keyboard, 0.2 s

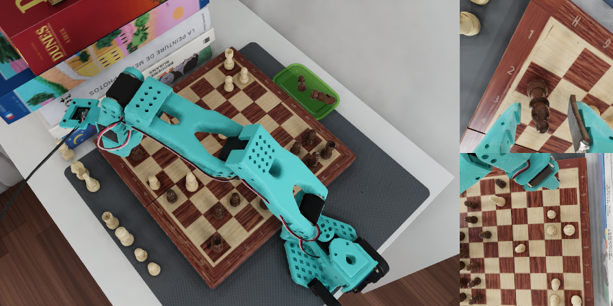R -137 491 270, -20 97 11, 29 -5 96, 23. Camera 559, 0 89 45, 100 -1 0

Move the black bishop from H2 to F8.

> f1 x23
